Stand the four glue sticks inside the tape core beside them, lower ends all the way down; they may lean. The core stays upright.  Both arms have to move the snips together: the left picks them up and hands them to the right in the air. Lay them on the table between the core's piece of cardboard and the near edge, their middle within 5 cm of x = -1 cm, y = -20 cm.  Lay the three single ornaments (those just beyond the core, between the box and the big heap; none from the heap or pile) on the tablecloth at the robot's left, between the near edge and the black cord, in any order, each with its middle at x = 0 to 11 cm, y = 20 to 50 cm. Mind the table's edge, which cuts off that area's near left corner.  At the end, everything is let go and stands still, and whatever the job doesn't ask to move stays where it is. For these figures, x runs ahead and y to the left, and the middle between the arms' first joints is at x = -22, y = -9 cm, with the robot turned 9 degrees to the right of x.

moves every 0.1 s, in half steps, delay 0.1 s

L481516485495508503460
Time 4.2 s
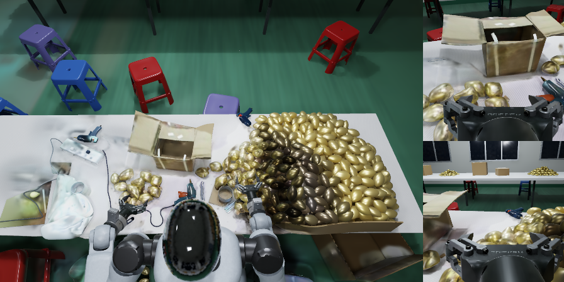C558 R545804385489526596599501511103e564781223 L403803354523558578596500472102e397753206

L464534469489518507460
L434556451483526512460
L419568438479532514475e410424521
L408574433476532517487e411426529
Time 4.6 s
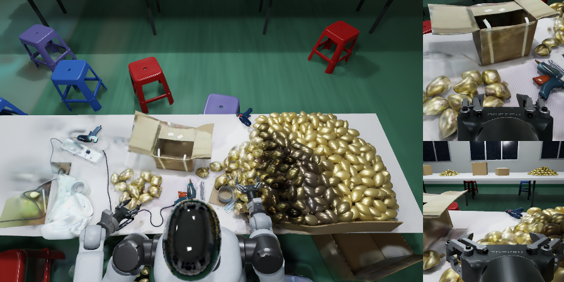C558 R545804385489526596599501511103e564781223 L394812345533567566588502453053e387745209

L409576431476532517495
L412574433478532515500
L411572435478532515500
L421562442479528514500
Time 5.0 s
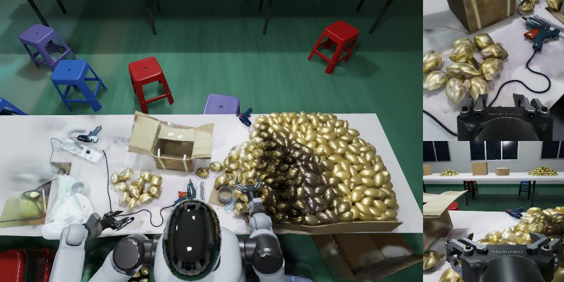C558 R545804385489526596599501511103e564781223 L377827332539580545573503432048e372734216

L433554450483524512500
L456538463488516509500
L468526472491510505500
L486512486496506502500
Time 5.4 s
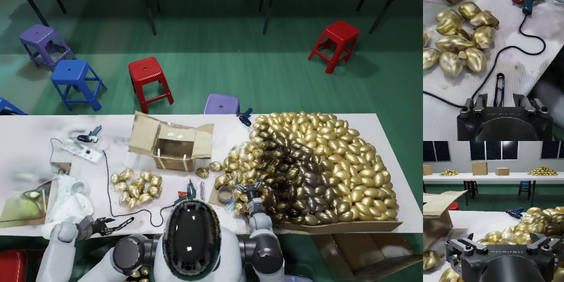C558 R545804385489526596599501511103e564781223 L368834325539586533564501423048e365730222

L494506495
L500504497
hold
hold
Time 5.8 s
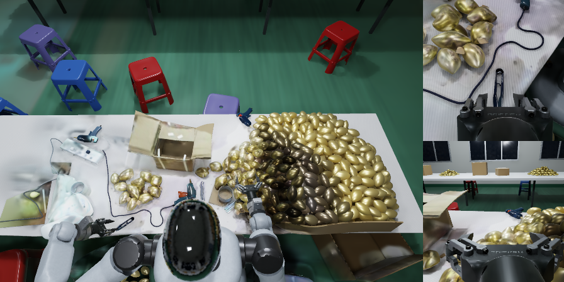C558 R545804385489526596599501511103e564781223 L367835324539587532563501422048e364730224

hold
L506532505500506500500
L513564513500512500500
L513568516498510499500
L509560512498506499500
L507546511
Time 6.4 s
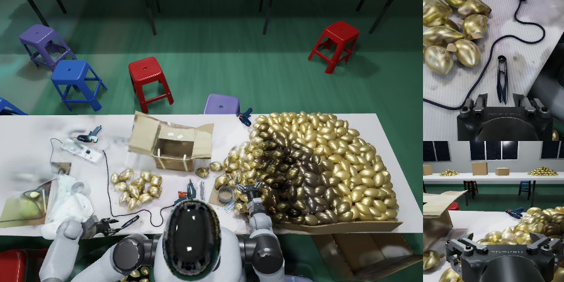C558 R545804385489526596599501511103e564781223 L369846326541587529557500418048e360733231

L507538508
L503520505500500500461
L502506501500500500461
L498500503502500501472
